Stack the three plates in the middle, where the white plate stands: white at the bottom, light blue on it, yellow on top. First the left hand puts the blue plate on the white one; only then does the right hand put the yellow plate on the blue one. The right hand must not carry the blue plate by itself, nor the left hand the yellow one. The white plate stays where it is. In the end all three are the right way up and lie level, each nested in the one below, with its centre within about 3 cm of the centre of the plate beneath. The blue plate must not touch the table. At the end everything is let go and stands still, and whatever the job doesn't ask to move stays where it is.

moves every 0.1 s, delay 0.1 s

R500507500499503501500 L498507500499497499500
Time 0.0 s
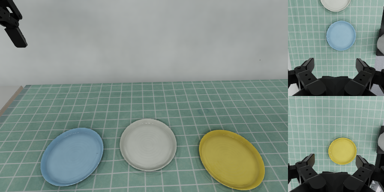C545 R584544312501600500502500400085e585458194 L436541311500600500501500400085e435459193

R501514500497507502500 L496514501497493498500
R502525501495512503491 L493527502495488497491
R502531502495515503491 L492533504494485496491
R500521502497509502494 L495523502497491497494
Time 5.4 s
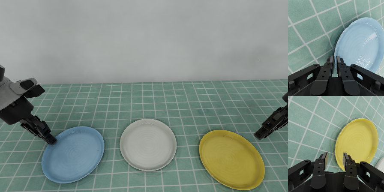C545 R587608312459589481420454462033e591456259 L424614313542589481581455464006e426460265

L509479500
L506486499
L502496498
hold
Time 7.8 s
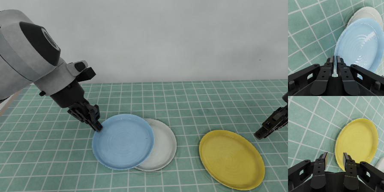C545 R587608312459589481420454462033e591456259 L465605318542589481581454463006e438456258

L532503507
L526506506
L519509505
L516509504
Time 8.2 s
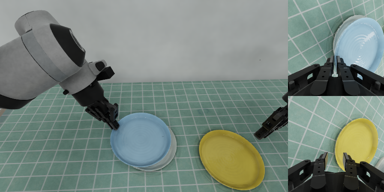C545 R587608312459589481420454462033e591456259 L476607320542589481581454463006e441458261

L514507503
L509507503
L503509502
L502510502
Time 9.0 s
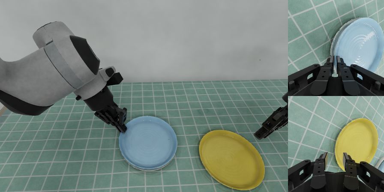C545 R587608312459589481420454462033e591456259 L480612320542589481581454463006e443461267

L501507501
L501503502
hold
hold
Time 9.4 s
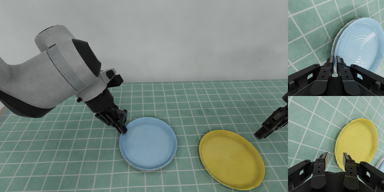C545 R587608312459589481420454462033e591456259 L480613320542589482581454463006e444461268

hold
hold
hold
hold
R497508498500500500495 L500500500500500499516
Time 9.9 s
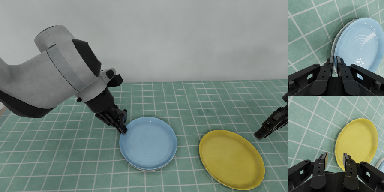C545 R587608312459589481420454462033e591456260 L480613321542589482581454463006e443461268

R494516496500500500495 L499499501500500499516
R492520495500500500493 L497495501500500500517
R492517496 L496491501500500500508
R494511498501500500493 L493485501500500500505
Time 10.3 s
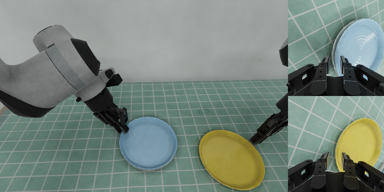C545 R585614310459589480420454462024e590458265 L480612321543589482581454463024e443461267

R495509498 L490483502
R497506499 L487480503499500500516
R498503500 L486479503499500501512
R499502500500500500479 L483477504499501501529
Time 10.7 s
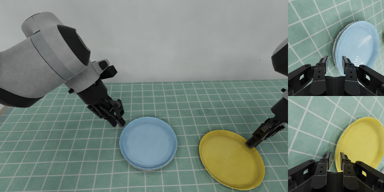C545 R583617310459589481420455462021e590459268 L475604324543589483581454463039e441458262

R499502500500500500479 L481476505499501500520
R499501500500500500483 L479476506499500500538
R499500501500500500493 L478476507500500500529
R499495501 L479477506500501501527
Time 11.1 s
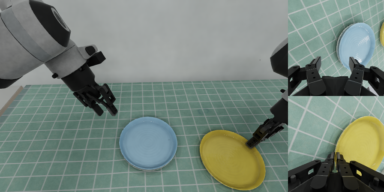C545 R583618310459589481420455462004e590459267 L467595327543589483581454463067e438455255

R499490500 L480479506499500500518
R499490500 L487487503499500500509
R497486499 L491491502
R495485499 L493493501
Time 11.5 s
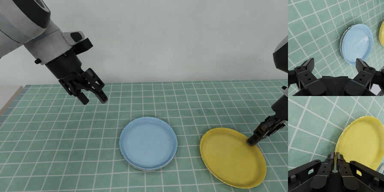C545 R583614310459589481420455462004e590458264 L462589329543589483581454463085e436454252

R494483499 L491491502
R496485499 L491492501
R498490498 L494494499
R497488500 L493493501
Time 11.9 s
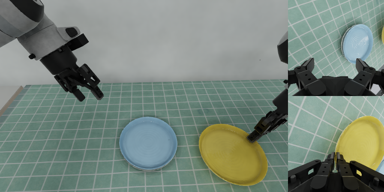C545 R581609311459589481420455462004e589455258 L459587330543589483580454463085e435453251

R495484499 L489490502
R496488499 L491492501
R499495498 L497496499
R501501498 L501500498
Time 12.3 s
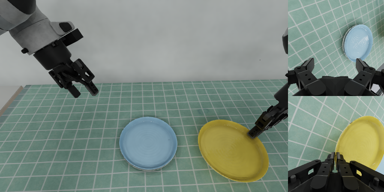C545 R579605311459589481420454462004e588454255 L456584332543589483580454463085e435453250

hold
hold
hold
hold
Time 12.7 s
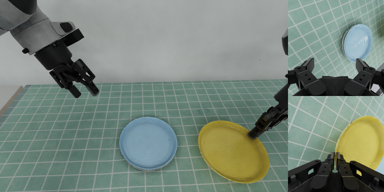C545 R579605311459589481420455462004e588454255 L456584331543589482580454463085e435453250

hold
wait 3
R490498502
R479496504
R467495507
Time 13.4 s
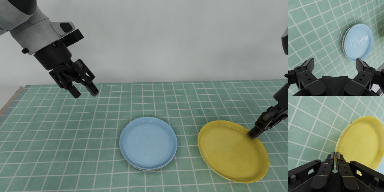C545 R576604311459589480420454462004e587454254 L456584331543589482581454463085e435453250

R464495508
R465495508
R479497505
R479499505
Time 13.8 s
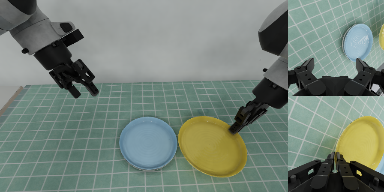C545 R562602314459589480420455461004e584454254 L456584331543589482581454463085e435453250

R473501506
R461501508
R475501506
R480502505
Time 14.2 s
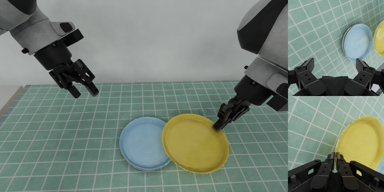C545 R551602316459589480420455461004e581454255 L456584331543589482581454463085e435453250

R475502507
R461502508
R475503506
R480503505
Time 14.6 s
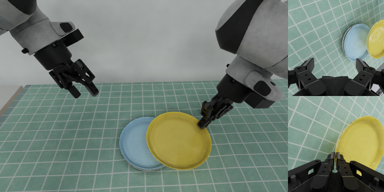C545 R540602318459589480420455461004e578455258 L456584331543589482581454463085e435453250

R474503507
R461503509
R475503505
R486506504
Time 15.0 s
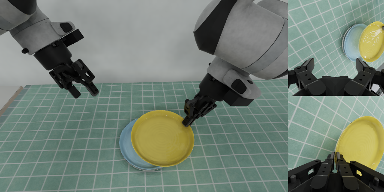C545 R529602320459589480420455461004e575457261 L456584331543589482581454463085e435453250

R486507504
R478509505
R481508504
R491508503
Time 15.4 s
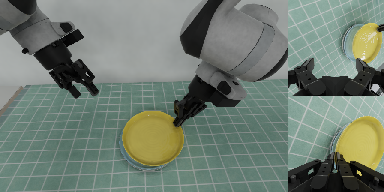C545 R523605321459589480420455461004e573459264 L456584331543589482581454463085e435453250

R496509502
R496510501
R496509501
R496506501
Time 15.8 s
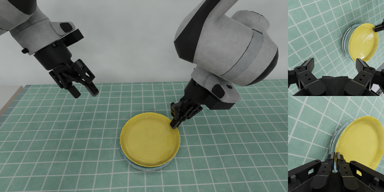C545 R522608321459589480419455462004e572460267 L456584331543589482581454463085e435453250

R497507501
R498508501
R499508501
R499504501
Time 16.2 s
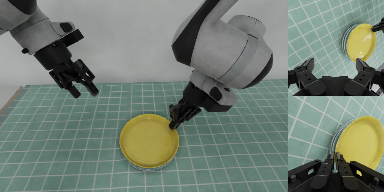C545 R522610322459589480419455462004e572461269 L456584331543589482581454463085e435453250

R498501501
R498501500
hold
hold
hold
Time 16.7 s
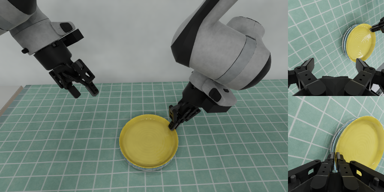C545 R521610322459589481420455462004e571462270 L456584331543589482581454463085e435453250

hold
hold
R500500501499500500518
R501499501499500500518
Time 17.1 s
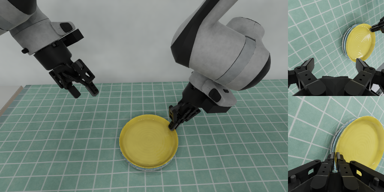C545 R521611322459589480420454462006e572462270 L456584331543589482581454463085e435453250

R504492502499500500519
R507487503500500500510
R513478505500500500511
R517475505500500499509
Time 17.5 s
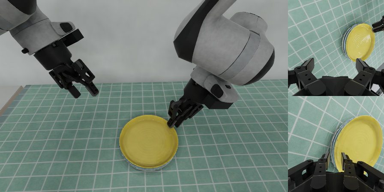C545 R523606323458589481420454462028e573460267 L456584331543589482581454463085e435453250

R522472507499500499529
R524471509499500500523
R526473510499500500540
R527474511500500499531
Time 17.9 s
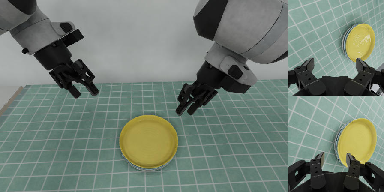C545 R533595328458589481420454462056e577456259 L456584331543589482581454463085e435453250

R521480508500499499529
R518483506499499500521
R510492503499500500512
R505498501
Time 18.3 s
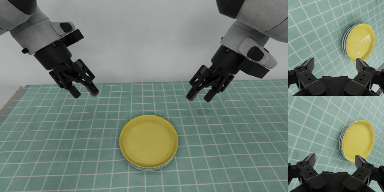C545 R540588331458589480420454462085e580454255 L456584331543589482581454463085e435453250

R500501498
hold
hold
hold
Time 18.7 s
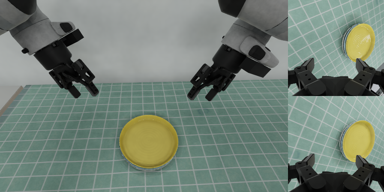C545 R539588331458589480420454462085e580454255 L456584331543589482581454463085e435453250

hold
hold
hold
hold
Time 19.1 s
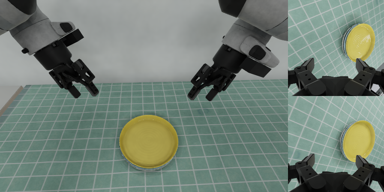C545 R540588331459589480420454462085e580454255 L456584331543589482581454463085e435453250

hold
hold
hold
hold
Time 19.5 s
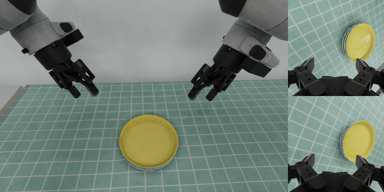C545 R540588331459589480420454462085e580454255 L456584331543589482581454463085e435453250

hold
hold
hold
hold
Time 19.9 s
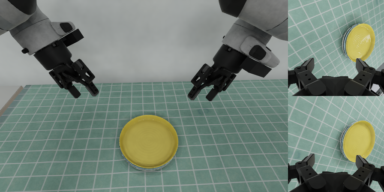C545 R540588331459589480420454462085e580454255 L456584331543589482581454463085e435453250

done
